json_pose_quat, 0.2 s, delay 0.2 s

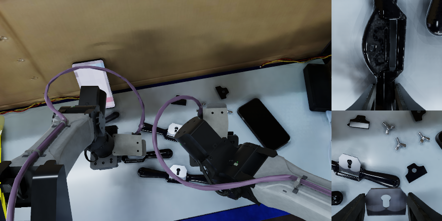R 304 -90 101, 57 -10 -82, -16 -99 1, 43. L 332 143 15, -4 -16 -99, -99 12 2, 20. Camera 112 50 739, 41 -8 -91, -19 -98 0
{"right": {"position": [0.304, -0.090, 0.101], "rotation": [0.030, 0.950, -0.077, 0.302], "gripper": 0.043}, "left": {"position": [0.332, 0.143, 0.015], "rotation": [0.068, 0.662, -0.745, 0.046], "gripper": 0.020}}

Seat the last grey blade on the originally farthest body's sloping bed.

{"right": {"gripper": 0.039}, "left": {"position": [0.336, 0.142, 0.021], "rotation": [0.061, 0.664, -0.743, 0.057], "gripper": 0.008}}
